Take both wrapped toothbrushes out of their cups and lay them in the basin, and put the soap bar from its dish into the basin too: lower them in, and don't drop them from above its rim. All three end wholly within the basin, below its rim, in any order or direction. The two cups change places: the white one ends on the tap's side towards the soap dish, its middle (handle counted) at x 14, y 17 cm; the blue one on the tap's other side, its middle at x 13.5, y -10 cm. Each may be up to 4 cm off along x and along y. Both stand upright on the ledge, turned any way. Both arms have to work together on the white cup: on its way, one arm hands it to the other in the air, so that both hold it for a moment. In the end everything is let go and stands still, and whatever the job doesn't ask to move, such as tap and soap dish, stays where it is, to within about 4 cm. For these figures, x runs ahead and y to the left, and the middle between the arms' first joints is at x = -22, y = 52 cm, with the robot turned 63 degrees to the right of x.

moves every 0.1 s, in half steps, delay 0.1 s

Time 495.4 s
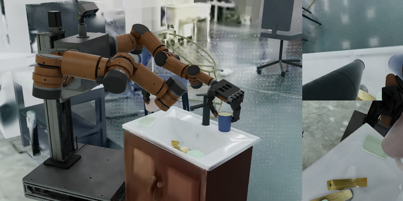C520 R499659688454586521436483425058e467589602 L594675672483598506597518485058e517621773

R500508496
R501504497
R501504497
hold
hold
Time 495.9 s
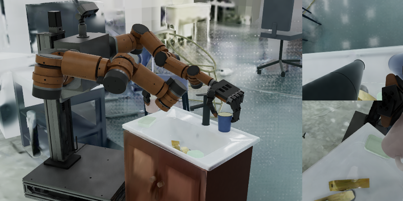C520 R499660688453586520436482425057e467589603 L594676673483598506597518485058e517621773

hold
hold
L500500500500498500540
L500502500500498500540
L497500499500500500524
L500500500500500500511
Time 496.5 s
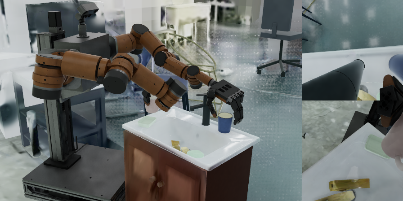C520 R499660688453586520436482425058e467589603 L594676672483598506597518486103e517619773

L499478492
L497458486
L496440478
L497436475
L495418476497508499500
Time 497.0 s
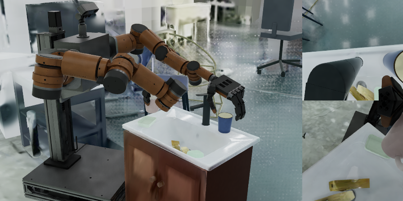C520 R499660688453586520436482425058e467589603 L593662668483598506597517484107e518613771

L494402477495518498500
L496410495493526492500
L497426510491530488500
L494446524492534484500
L491444529487538483500
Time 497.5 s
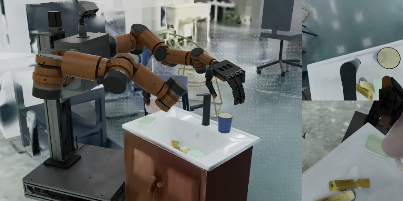C520 R499660688453586520436482425058e467589603 L591641669494600502589506456107e519617773

L487456539488540479500
L486462543488540479500
L484472549487540477500
L480472556487540475500e530538542
L477484560488538474500
